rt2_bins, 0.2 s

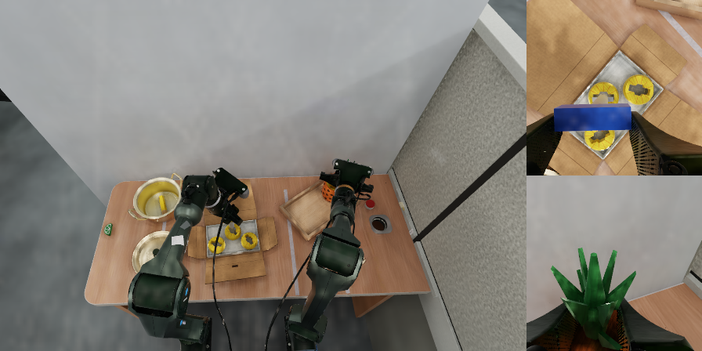R 459 -336 152, 84 -28 -46, -33 -94 -2, 29. L 307 62 176, 19 -19 -96, -67 -74 2, 56. Camera -122 -37 1001, 56 -2 -83, -3 -100 0

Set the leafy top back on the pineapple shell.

0 126 133 128 127 129 130 244 128 128 128 128 128 128 152
